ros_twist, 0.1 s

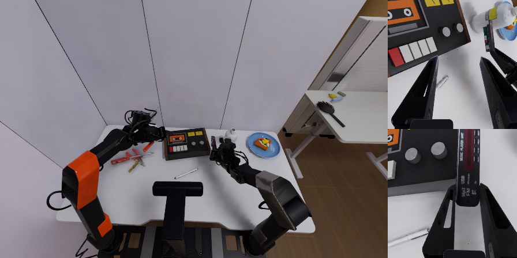R 381 -155 128, 81 24 -54, 12 -96 -26, 22. L 390 84 238, 54 -61 -58, -19 -76 63, 42. Camera -83 -33 815, 66 0 -75, 2 -100 2

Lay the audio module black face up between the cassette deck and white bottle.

right_twist: {linear: {x: 0.031, y: -0.153, z: -0.041}, angular: {x: -0.44, y: 0.27, z: 0.27}}
right_gripper: {position: 0.012}
left_twist: {linear: {x: 0.001, y: -0.006, z: -0.002}, angular: {x: 0.00, y: 0.00, z: 0.00}}
left_gripper: {position: 0.043}
